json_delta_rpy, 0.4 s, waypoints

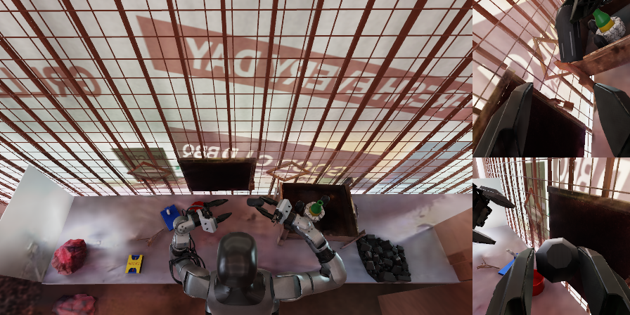R 272 -60 321, 46 88 5, 89 -46 -3, 32. L 251 59 315, 44 -89 -10, -64 -23 -73, 49. Camera -89 0 1191, 54 3 -84, 4 -100 -2

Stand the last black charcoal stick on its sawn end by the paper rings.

{"right": {"position": {"x": 13.7, "y": -99.6, "z": -30.0}, "rotation": {"roll": -17.1, "pitch": 13.4, "yaw": -18.1}, "grip": 0.00}, "left": {"position": {"x": -2.0, "y": -0.1, "z": 0.0}, "rotation": {"roll": 0.5, "pitch": 0.2, "yaw": -0.6}, "grip": 0.61}}
